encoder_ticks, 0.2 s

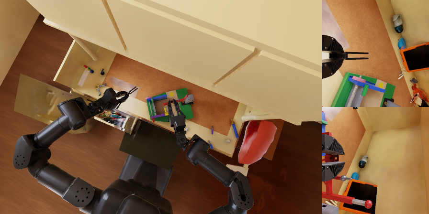R joints 85 -139 -70 -114 -92 -6 -36, 563 35 222, 79 56 -27, 58 -82 0, 14. L joints -63 84 -53 -117 90 52 3, 503 308 180, 62 -34 -71, -50 -86 -3, 10. Camera 413 46 1126, 11 4 -99, 38 -93 0
3016,464,1253,745,1007,1981,1634,14,1333,3005,1449,712,3069,2642,2087,10

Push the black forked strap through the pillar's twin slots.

3028,460,1257,757,1016,1971,1637,0,1418,2970,1566,713,3069,2685,2098,0
